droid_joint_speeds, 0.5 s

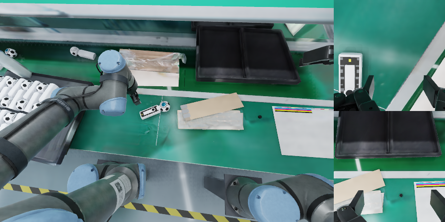R joints -72 -55 -113 -76 81 15, 379 -362 411, 47 -1 -88, 1 -100 1, 88. L joints -83 -81 -136 -45 92 -115, 397 229 104, 13 4 -99, 85 51 13, 68. Camera 73 -6 758, 36 10 -93, 11 -99 -6

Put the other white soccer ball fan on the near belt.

[0.00, 0.00, 0.00, 0.00, 0.00, 0.00, 0.00, -0.46, -0.15, 0.25, -0.32, -0.05, -0.31, 0.22]
